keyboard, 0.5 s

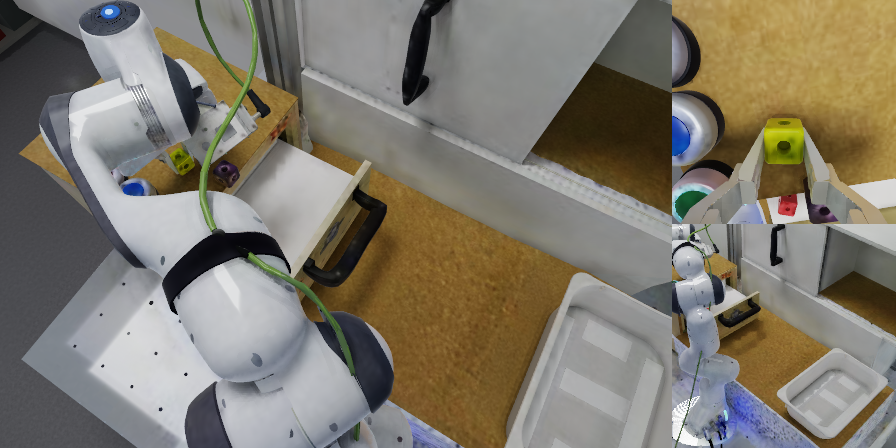R -296 685 464, -8 99 6, 67 0 75, 33. Camera 954, 0 90 44, 100 0 0

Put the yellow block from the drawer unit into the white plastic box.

> d105 r50 s36 x33
